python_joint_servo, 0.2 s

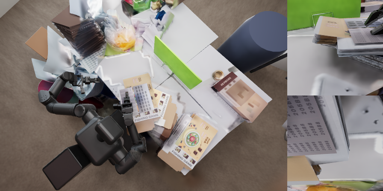R joints -14 -10 66 -106 79 13 45, 311 212 130, 47 68 -56, 32 47 83, 25. L joints 71 45 56 -93 -61 -60 26, 184 487 180, 76 -49 -43, -36 23 -90, 35. Camera 253 -105 1484, 13 14 -98, 75 -66 0
right.servo_j([-0.245, -0.174, 1.149, -1.854, 1.375, 0.219, 0.782])
right.gripper.move(0.025)
left.servo_j([1.241, 0.779, 0.978, -1.619, -1.056, -1.039, 0.461])
left.gripper.move(0.035)

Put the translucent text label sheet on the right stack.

right.servo_j([-0.242, -0.177, 1.151, -1.845, 1.374, 0.218, 0.768])
right.gripper.move(0.026)
left.gripper.move(0.036)
